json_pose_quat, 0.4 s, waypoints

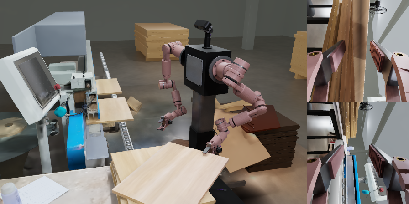R 259 -60 66, 69 72 11, -8 -7 99, 44. L 224 509 128, 78 62 0, 0 0 100, 43. Camera 935 1679 923, -32 -88 -34, -94 34 0
{"right": {"position": [0.259, -0.060, 0.066], "rotation": [0.281, 0.248, 0.621, 0.688], "gripper": 0.044}, "left": {"position": [0.224, 0.509, 0.128], "rotation": [0.307, 0.307, 0.636, 0.639], "gripper": 0.043}}

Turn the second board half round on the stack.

{"right": {"gripper": 0.045}, "left": {"position": [0.284, 0.457, 0.129], "rotation": [0.253, 0.251, 0.661, 0.660], "gripper": 0.045}}
